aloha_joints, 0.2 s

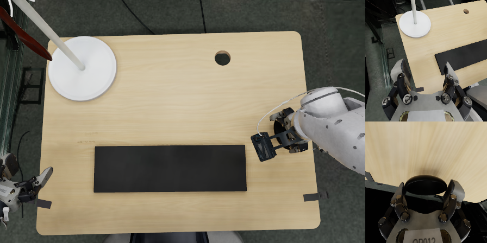R joints -154 63 103 -87 -42 -38 3, 431 -305 50, 0 2 -100, 94 33 1, 99. L joints 131 -59 -116 -132 39 -14 -46, 349 324 183, 75 -30 -58, -30 -95 11, 88. Camera 313 -27 873, 19 1 -98, -1 -100 -1
[2.283, -1.033, -2.030, -2.312, 0.681, -0.241, -0.806, 0.70, -2.688, 1.104, 1.798, -1.523, -0.740, -0.660, 0.053, 0.78]

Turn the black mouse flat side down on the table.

[2.256, -1.017, -2.020, -2.300, 0.599, -0.264, -0.827, 0.67, -2.607, 1.054, 1.804, -1.589, -0.769, -0.655, -0.002, 0.73]
